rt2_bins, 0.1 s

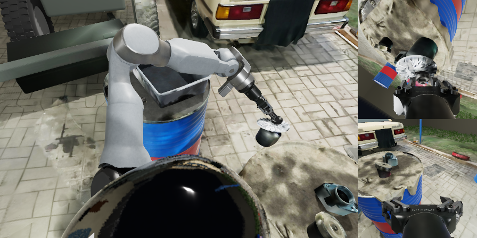R 297 -474 168, 77 30 -57, 36 -93 -1, 102. L 611 229 210, 39 -69 -61, 58 70 -42, 39. Camera -20 -39 866, 37 54 -75, 83 -56 0

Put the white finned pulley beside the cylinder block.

0 128 128 128 128 128 128 0 128 108 125 128 128 120 255
